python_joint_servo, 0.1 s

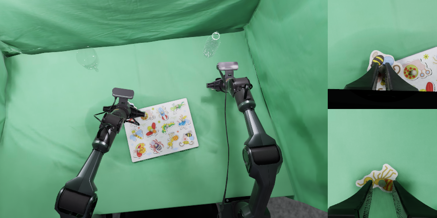R joints 0 133 -105 0 48 3, 532 -290 33, 32 -1 -95, -5 -100 -1, 27. L joints -22 118 -86 6 40 -14, 456 126 67, 35 -8 -93, -24 -97 0, 11. Camera 251 -7 1037, 19 -2 -98, -10 -100 0
right.servo_j([-0.001, 2.321, -1.829, -0.001, 0.832, 0.059])
right.gripper.move(0.027)
left.servo_j([-0.383, 2.059, -1.505, 0.106, 0.705, -0.249])
left.gripper.move(0.011)

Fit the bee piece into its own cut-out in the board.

right.servo_j([0.003, 2.315, -1.835, -0.006, 0.819, 0.062])
right.gripper.move(0.028)
left.servo_j([-0.551, 2.055, -1.505, 0.042, 0.757, -0.151])
left.gripper.move(0.000)
